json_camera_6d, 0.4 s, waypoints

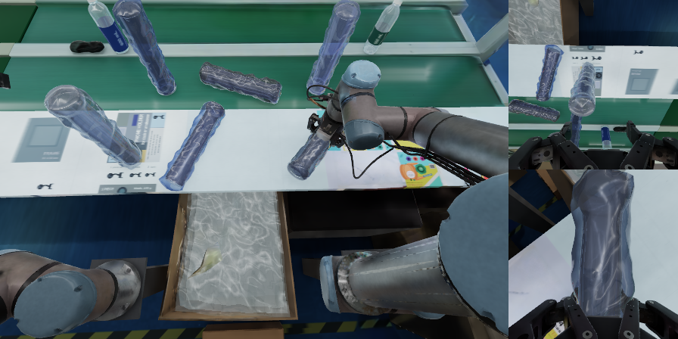R 238 -101 784, -2 36 93, -80 -57 20, 62. L -473 -150 381, -4 -13 99, -100 3 -3, 88. Camera 743, 3 -36 -93
{"right": {"position": [0.238, -0.101, 0.784], "rotation": [-0.600, 0.740, -0.303, -0.800, -0.565, 0.204], "gripper": 0.062}, "left": {"position": [-0.473, -0.150, 0.381], "rotation": [0.026, 0.991, 0.133, -0.999, 0.030, -0.032], "gripper": 0.088}}

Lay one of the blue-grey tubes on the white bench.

{"right": {"position": [0.238, -0.107, 0.774], "rotation": [-0.601, 0.741, -0.300, -0.799, -0.567, 0.202], "gripper": 0.022}, "left": {"position": [-0.362, -0.186, 0.398], "rotation": [-0.142, 0.987, -0.071, -0.990, -0.140, 0.026], "gripper": 0.088}}
